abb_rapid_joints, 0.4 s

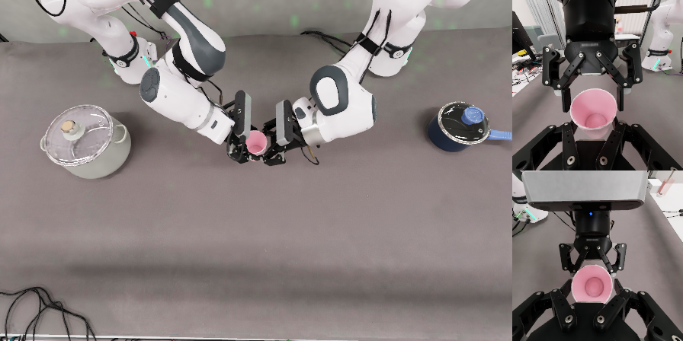R joints 23 19 23 -116 40 153 -79, 455 -1 218, 0 57 -82, 100 0 0, 89. L joints -23 23 -20 -117 -88 148 128, 453 -1 189, 0 -82 -57, -100 0 0, 69. Camera 802 32 935, -35 -4 -94, 0 100 -4
T_ROB_R: MoveAbsJ [22.8,19.0,22.6,-115.8,39.8,152.7,-78.9], vmax, fine, tool0;
T_ROB_R: g_MoveTo 88.6;
T_ROB_L: MoveAbsJ [-22.7,23.2,-19.6,-117.3,-88.5,148.0,127.8], vmax, fine, tool0;
T_ROB_L: g_MoveTo 68.7;

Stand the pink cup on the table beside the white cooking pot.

T_ROB_R: MoveAbsJ [22.9,19.1,22.6,-115.7,39.5,152.8,-78.6], vmax, fine, tool0;
T_ROB_R: g_MoveTo 84.7;
T_ROB_L: g_MoveTo 29.1;
